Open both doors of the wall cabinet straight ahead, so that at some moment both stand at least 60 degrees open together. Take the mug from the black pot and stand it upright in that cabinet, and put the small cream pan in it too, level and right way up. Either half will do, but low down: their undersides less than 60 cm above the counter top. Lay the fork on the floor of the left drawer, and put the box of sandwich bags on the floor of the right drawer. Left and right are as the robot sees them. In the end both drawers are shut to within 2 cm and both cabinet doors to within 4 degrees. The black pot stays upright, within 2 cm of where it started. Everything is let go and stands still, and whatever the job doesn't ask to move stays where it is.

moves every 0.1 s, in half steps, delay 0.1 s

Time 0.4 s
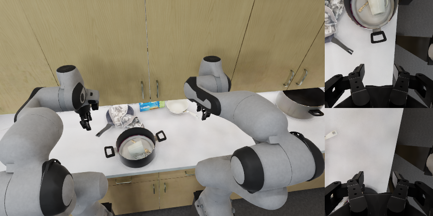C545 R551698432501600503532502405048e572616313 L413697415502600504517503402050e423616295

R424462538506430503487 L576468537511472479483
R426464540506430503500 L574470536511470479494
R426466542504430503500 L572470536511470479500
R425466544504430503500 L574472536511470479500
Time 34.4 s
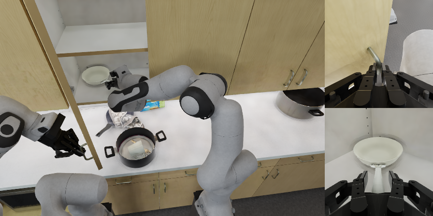C545 R427686485435544562569500572040e539622385 L423678361564577496494500400008e405662254

R502506502
R500504502
hold
hold
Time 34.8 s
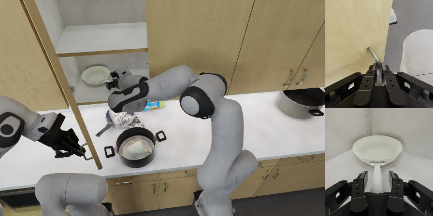C545 R428687485436544562570501572040e539622385 L423678361564577496494500400008e405662254

R496500499
R512468484
R530438470
R547436452483508506540
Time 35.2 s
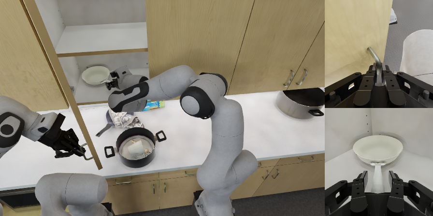C545 R428685485435544562569501572040e540621384 L423678361564577496494500400008e405662254

R559448437466516510540
R562474430452522514540
R560492429445526517531
R558508433445530517520
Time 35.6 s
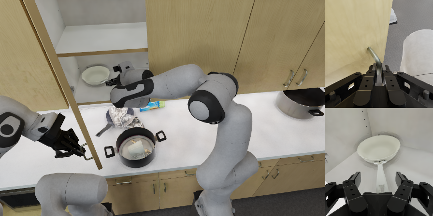C545 R433679477436551558573517566070e545615374 L423678361564577496494500400008e405662254

R557518441445532517509
R554532445445536515500
R550540444448538513500
R546552444450540511500
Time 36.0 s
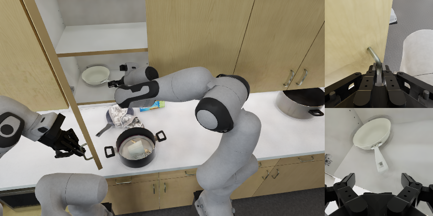C545 R440682469440562551580541545085e549611363 L423678361564577496494500400008e405662254

R544560443452542510500
R546570446455542508500
R544574447455544508500
R540578447457544506500
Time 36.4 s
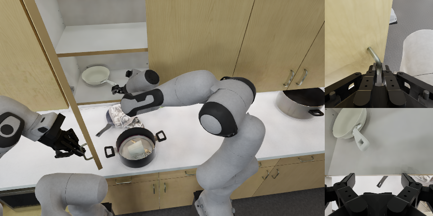C545 R446693460447572545584553514085e551610359 L423678361564577496494500400008e405662254

R537582449457546504500
R535584448457546504500
R535584450457548504500
R533584450459546503500
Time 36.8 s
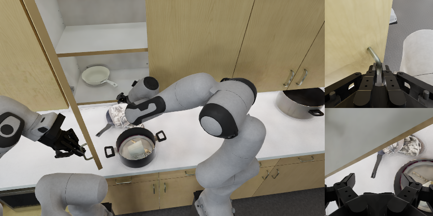C545 R452707452455581537581554480085e551610358 L423678361564577496494500400008e405662254

R531586450459546503500
R529588449459546503500
R525592451457546502500
R523596451457546502500
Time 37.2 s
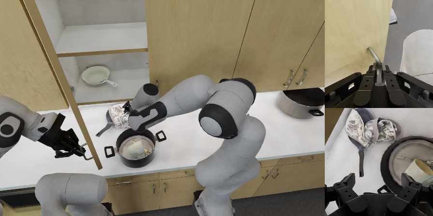C545 R459721443464589528572546448085e551610358 L423678361564577496494500400008e405662254

R519598450455546502500
R519602448456546500500
R517604448454546500500
R517606446454546500500
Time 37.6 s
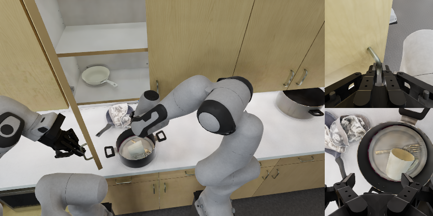C545 R465736434471594516556530423085e550611362 L423678361564577496494500400008e405662254

R516606446454544500500
R503574464467532502500e480520558
R490544483481518504500e483514538
R482516498491508505500
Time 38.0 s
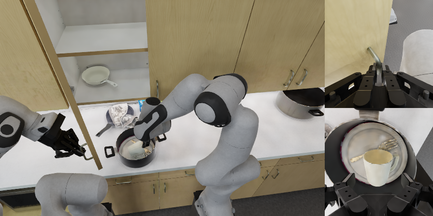C545 R471750426476597502539511409085e549613370 L423678361564577496494500400008e405662254

R475498503497504506500
R473492504499502506500
R475492507499502506500
R479494507
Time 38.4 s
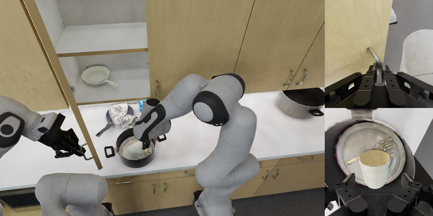C545 R470752426476597500537509407085e548613372 L423678361564577496494500400008e405662254

R485498506
R494502503
R498506502
R500506500
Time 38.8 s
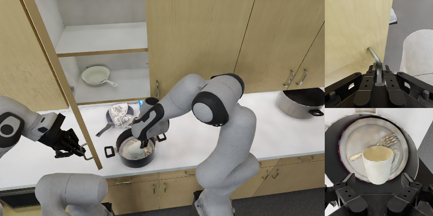C545 R468751426474597500536510407085e547613372 L423678361564577496494500400008e405662254

R500506500
hold
hold
hold
